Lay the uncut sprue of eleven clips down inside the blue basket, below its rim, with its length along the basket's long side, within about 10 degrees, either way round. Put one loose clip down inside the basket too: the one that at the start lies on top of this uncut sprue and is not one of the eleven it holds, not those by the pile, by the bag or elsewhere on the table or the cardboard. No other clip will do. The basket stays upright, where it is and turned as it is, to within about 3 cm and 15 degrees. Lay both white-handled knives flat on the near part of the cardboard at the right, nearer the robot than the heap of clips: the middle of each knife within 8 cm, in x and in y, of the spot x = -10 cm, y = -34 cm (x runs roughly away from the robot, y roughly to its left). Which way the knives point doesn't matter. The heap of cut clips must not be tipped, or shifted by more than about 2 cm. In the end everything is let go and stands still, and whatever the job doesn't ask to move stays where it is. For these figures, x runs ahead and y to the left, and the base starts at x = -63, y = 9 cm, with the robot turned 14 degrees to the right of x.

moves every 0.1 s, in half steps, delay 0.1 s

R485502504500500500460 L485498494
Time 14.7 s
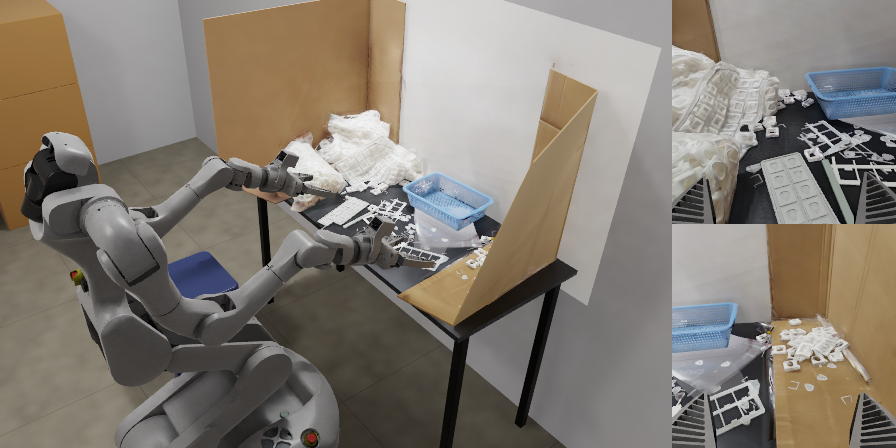C534 R552769616574541553557502418118e417752538 L488774712574544550556501417119e351753631 E500530

R468504507499498502460 L471496490
R435512516495494507460 L441498479495510507500
R414516519490490510461 L418498471491516513500
R395518523482476519470 L393494468486530527500
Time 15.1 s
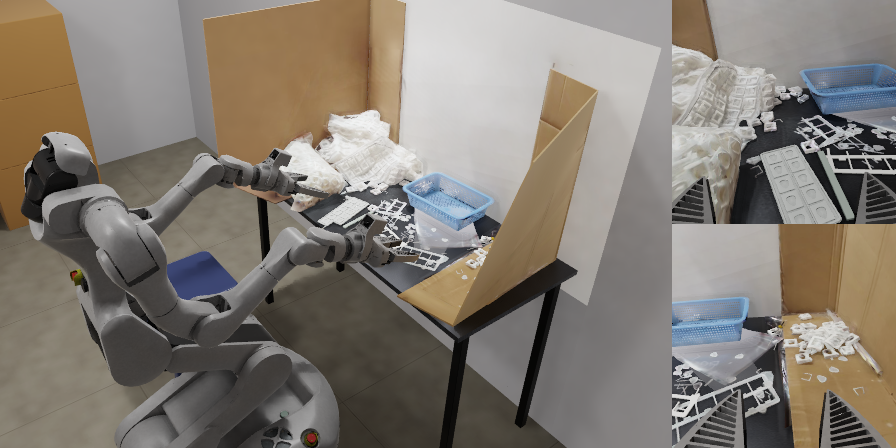C534 R543769619571544554560502420054e415753537 L480772709576547546552500415119e346752634 E500530

R387520524476464527493 L385492460482544536500
R401510517474454524500 L376480476488548543500
R453496509482472512500 L407486497497532532500e393330652
R451508493470466516500e677422393 L378486491494540544500e402278644
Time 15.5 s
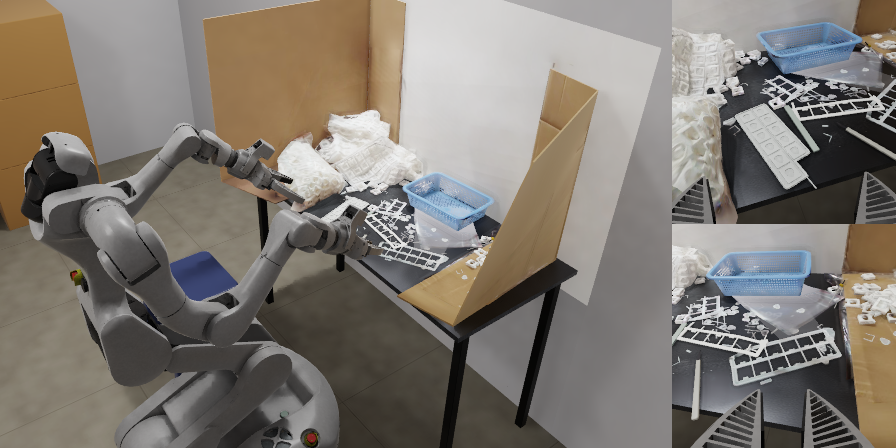C534 R523772626551560562576504435034e424751533 L466772699575562521529497404119e330738655 E500530

R426514495459450521500e707370392 L348484488496550555500e420236624
R410514489451438522500e710330416 L331472499501554559500e446224589
R417512472443430519500e696300447 L333458507505552557500e472256551
R444500457445432513500e661286484 L351438516511550548500e493316522
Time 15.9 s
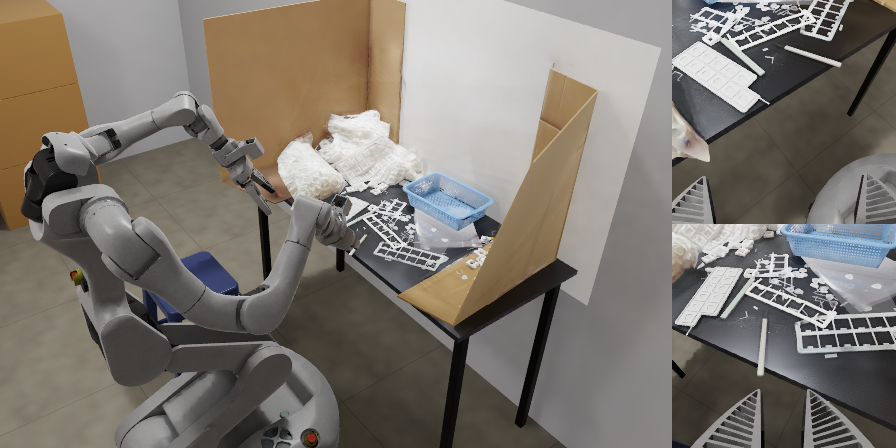C534 R506776634528571564590504456034e444742523 L447776688557582496498497400119e321705673 E500530

R461480468452432506500e616294519 L373432505517552543500e503368509
R458468493460430499500e573312552 L376438483518558544500e508396503
R444466510462420491500e540334576 L377438474522558542500e499396497
R434464522465414488500e514358597 L383438473524556539500
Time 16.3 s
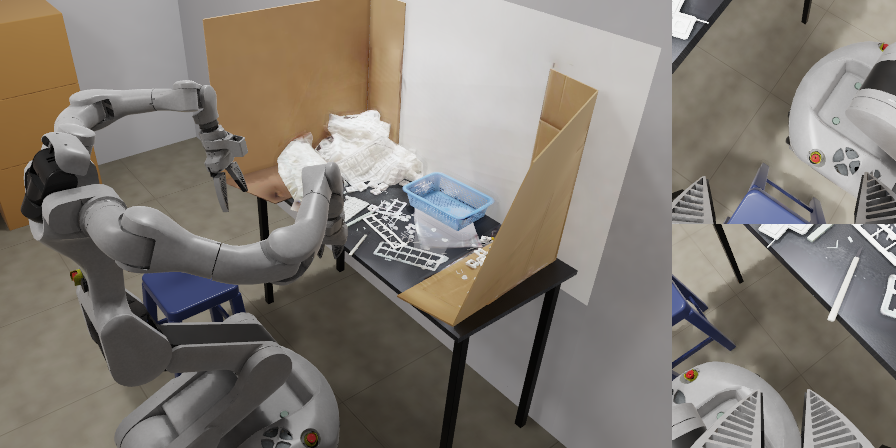C534 R488782631495591541600504504034e465709526 L415773684519597488461496408119e321677676 E500530

R425468528468406483500e491388605 L397440478522544525500e475380480
R420474535472404481500e472416605 L394438478521538519500e453388470
R416480542482410480500 L409442481517528511500e441416469
R415492539485412480500 L428448482512518503500e437440469
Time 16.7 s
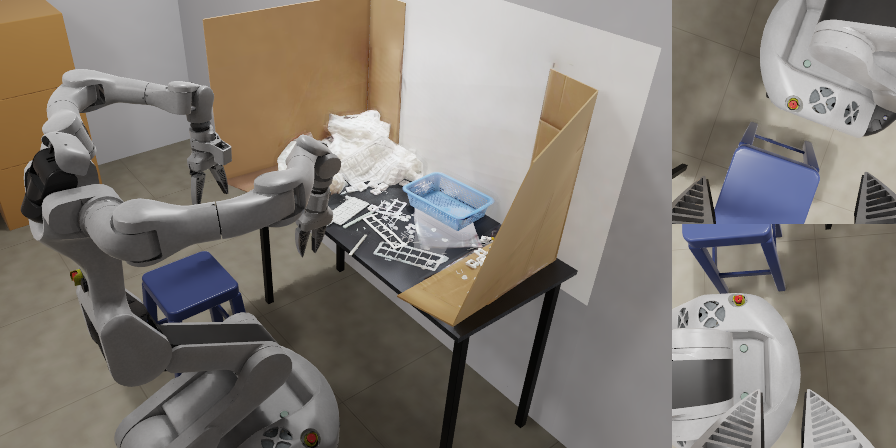C534 R473780634487598513579502561034e464690544 L397770679500600494443495418119e320663675 E500530

R411502531487408479500 L465456491509510497500e453460477
R411504531490406479500 L503460502506504492500e474472485
R410506526493404478500e467458545 L516474509505502493500
R408506524497400479500e470450537 L510490507
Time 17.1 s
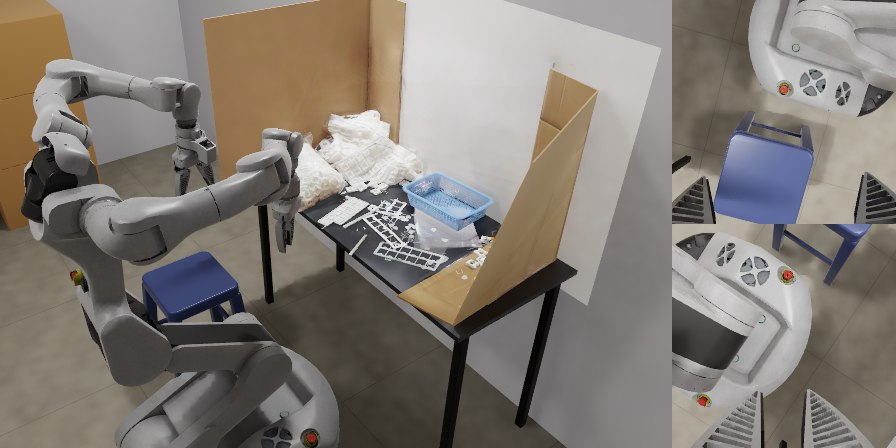C534 R456782640498600499526501597034e456685556 L389765677499600498439497421119e313656672 E500530

R408500532504396481500
R410504528504394481500
R397508527507394483500 Le506474495
R383510526509394487500e474468524 Le507468493
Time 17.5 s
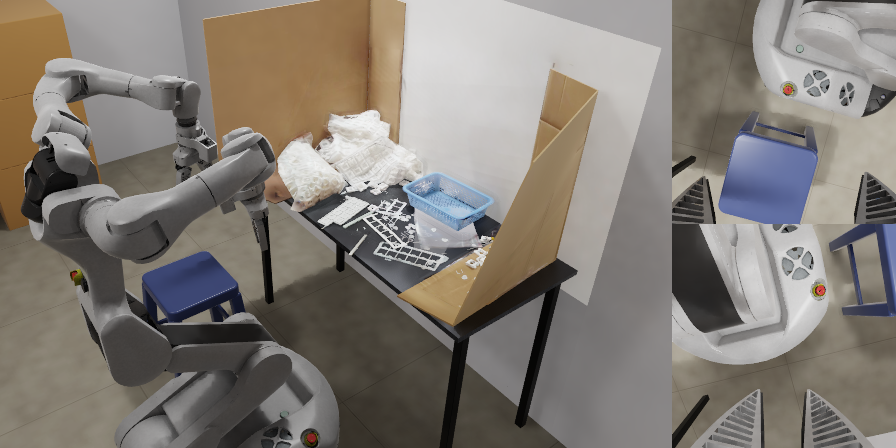C534 R438783646512599506454501589034e451678562 L389765677498600498439497421119e313655671 E500530

R388512523506422492500 L514482512
R400512519503450495500
R425508517501474498500 L492506497
R444504510500488500500 L494504498e508470491
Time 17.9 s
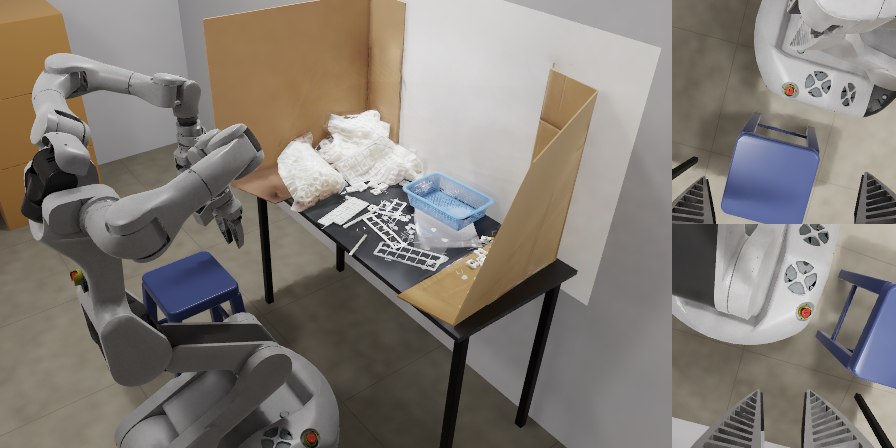C534 R418786650513598516418501557034e446675567 L390764678499600499438499421119e314652670 E500530

R473502508 Le508470491
R491502503e499514502 L509488511
Re503514499
L495506497
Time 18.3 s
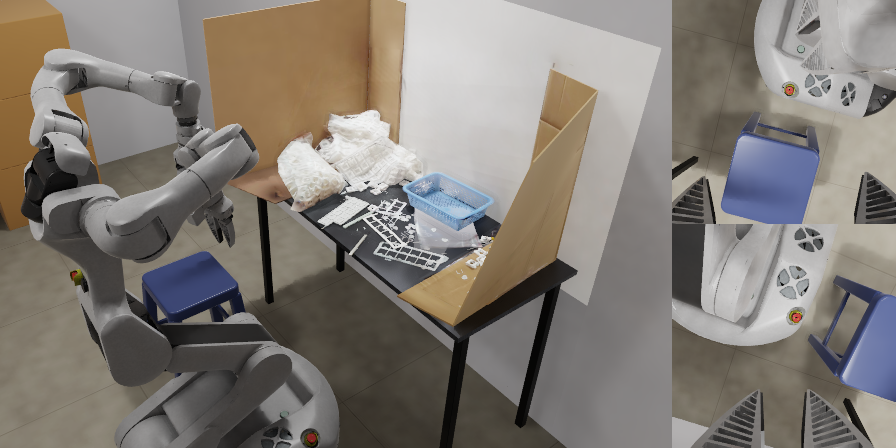C534 R412786651512598517416501554034e444676569 L390764678500600499438499421119e315649670 E500530

L497504498
hold
hold
hold
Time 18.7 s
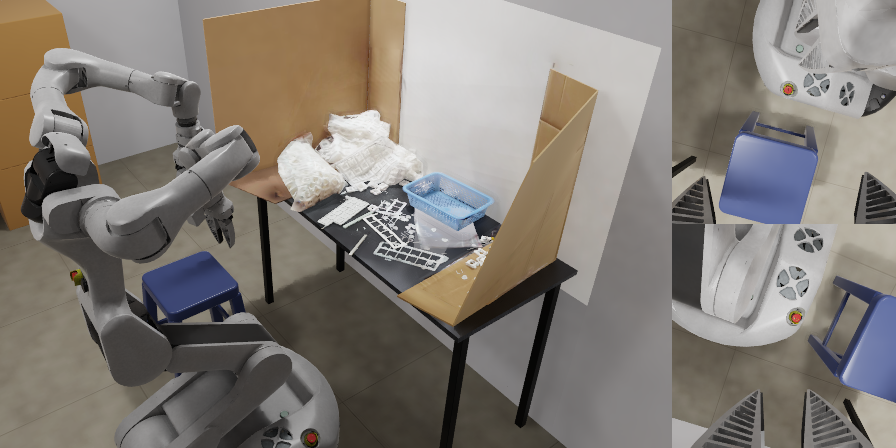C534 R412786651512598516416501554034e444677569 L390764677499600499438499421119e315649669 E500530

hold
B505500499
B510501497
B515502496
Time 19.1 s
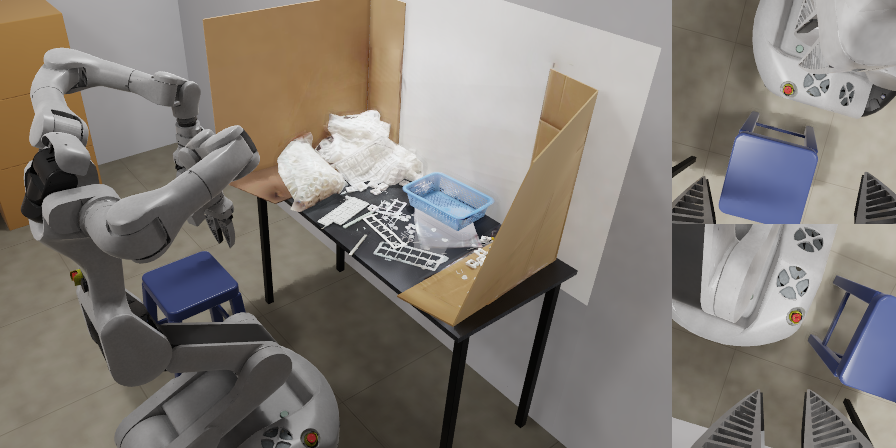C534 R412786652512598517416501554034e444677569 L390764677499600499438498421119e315648670 E500530

B519503495
B521503494
B521504494
B521504494
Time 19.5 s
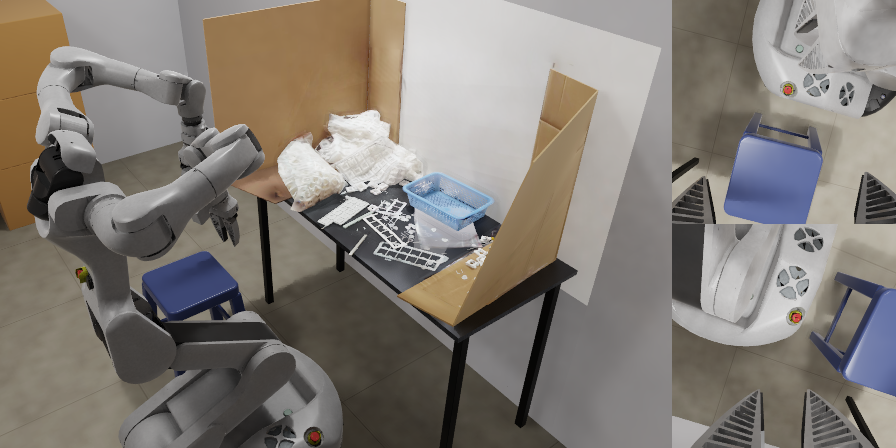C534 R416786654512598516416501555034e447677571 L394764680499600499438498422119e319648673 E500530

B521505495
B521505495
B521505495
B522505494
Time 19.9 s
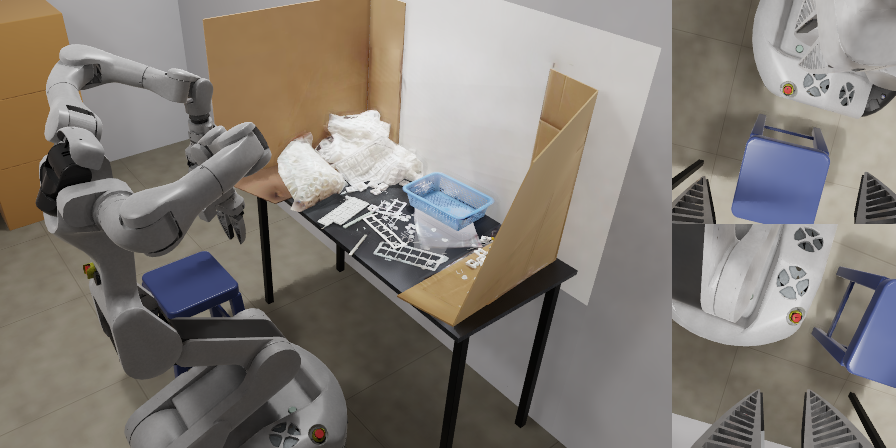C534 R420786656512598516417501555034e450677573 L398764683499600499437498422119e323648676 E500530

B522505494
B522505494
B522505494
B521505494
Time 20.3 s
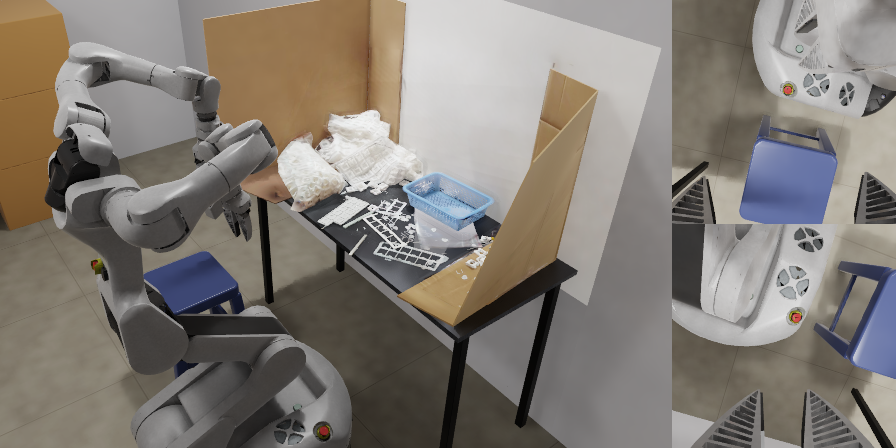C534 R425786660512598516418501557034e454677576 L403764687499600499436498423119e328648681 E500530

B521505494
B521505494
B521505495
B521505495
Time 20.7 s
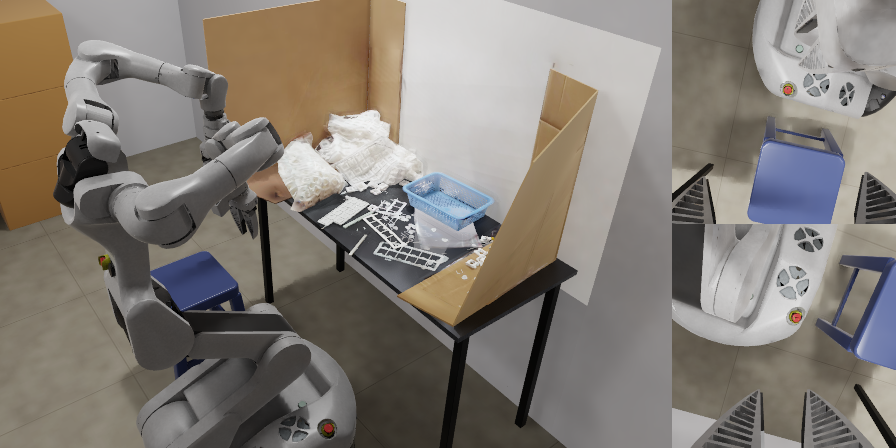C534 R429786663513598516418501557034e457677579 L408764690499600499435498424119e333648685 E500530

B521505495
B521505494
B521505494
B522505494
